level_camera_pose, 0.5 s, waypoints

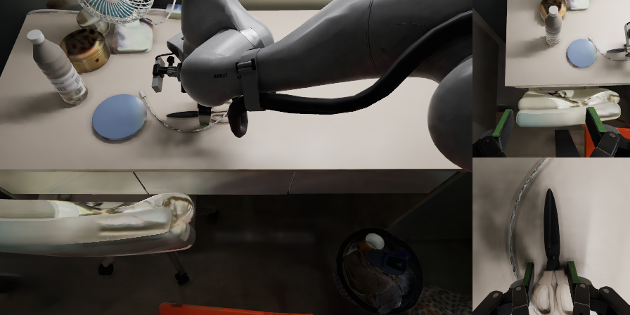R -89 687 486, -11 99 -3, -4 2 100, 46. L -449 301 265, -1 86 50, 100 1 0, 90. Camera 1445, -1 89 46, 100 1 0
R478672371489599497496502600046 L388575316499586550600501500090

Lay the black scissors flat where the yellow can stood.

R477671372489599498496502600046
